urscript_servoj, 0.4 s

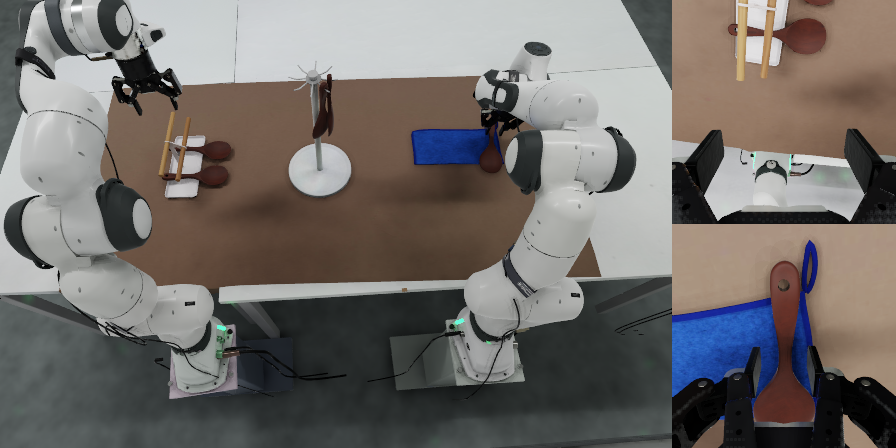R joints -7 20 -6 -110 4 131 -3, 612 -541 45, 1 0 -100, -19 -98 -1, 42. L joints -3 -3 -1 -92 -1 79 -6, 487 443 345, -20 -2 -98, 15 -99 -1, 88. Camera -240 -7 1156, 43 1 -90, -3 -100 -2
servoj([-0.1235, 0.3488, -0.1034, -1.9183, 0.0635, 2.2885, -0.0501]) # right
rq_move(132) # right
servoj([-0.0468, -0.0531, -0.0117, -1.6134, -0.0130, 1.3772, -0.1057]) # left
rq_move(0) # left

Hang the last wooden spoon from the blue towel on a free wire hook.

servoj([-0.1215, 0.3327, -0.1035, -1.9354, 0.0484, 2.2856, -0.0427]) # right
